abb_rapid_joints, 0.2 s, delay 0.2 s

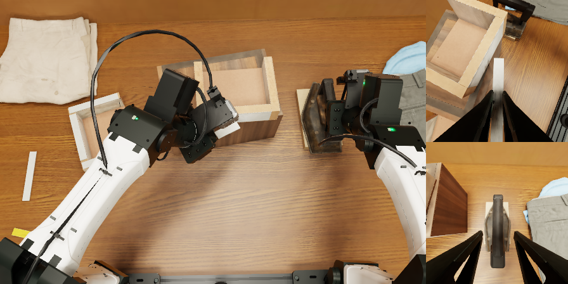R joints -4 81 56 -26 -3 -4, 377 -265 167, 63 1 -78, 3 -100 1, 54. L joints -29 88 77 -51 18 30, 301 27 205, 24 -49 -84, -89 -45 1, 17. Camera 27 23 907, 35 0 -94, -2 -100 -1
T_ROB_R: MoveAbsJ [-3.8,81.2,56.2,-26.4,-2.9,-4.2], vmax, fine, tool0;
T_ROB_R: g_MoveTo 53.7;
T_ROB_L: MoveAbsJ [-28.6,88.2,76.7,-50.6,18.1,29.7], vmax, fine, tool0;
T_ROB_L: g_MoveTo 16.7;

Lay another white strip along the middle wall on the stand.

T_ROB_R: g_MoveTo 54.5;
T_ROB_L: MoveAbsJ [-29.7,112.1,113.8,-72.7,27.2,52.0], vmax, fine, tool0;
T_ROB_L: g_MoveTo 9.1;
